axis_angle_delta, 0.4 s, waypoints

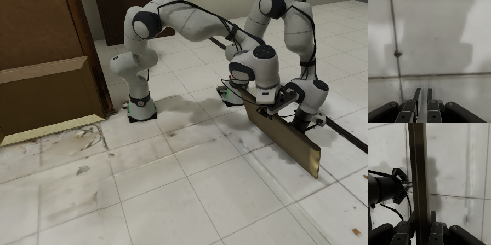R 457 244 250, -6 38 -92, 15 -91 -39, 24. L 437 431 20, -1 -4 -100, 99 14 -1, 13. Camera 1116 -327 899, -73 18 -66, 24 97 0

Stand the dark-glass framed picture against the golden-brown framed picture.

right position: 1.7 -14.8 7.7; rotation: -0.98 -0.10 -0.19 22.6; gripper: 0.0
left position: -0.7 2.3 11.9; rotation: 0.40 -0.35 0.85 0.9; gripper: 6.0
